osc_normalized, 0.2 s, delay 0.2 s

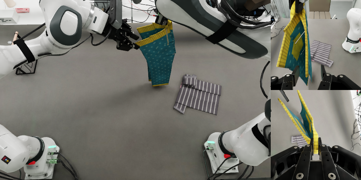R 418 -140 579, 22 -16 -96, 86 -44 27, 12. L 388 -28 492, 0 -78 -63, -100 -1 2, 48. Camera -66 -7 1043, 39 -2 -92, -3 -100 1

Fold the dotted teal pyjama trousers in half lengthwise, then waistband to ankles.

[0.000, 0.000, 0.000, 0.000, 0.000, 0.000, 0.99, 0.001, 0.002, 0.001, -0.005, 0.007, 0.004, 0.83]
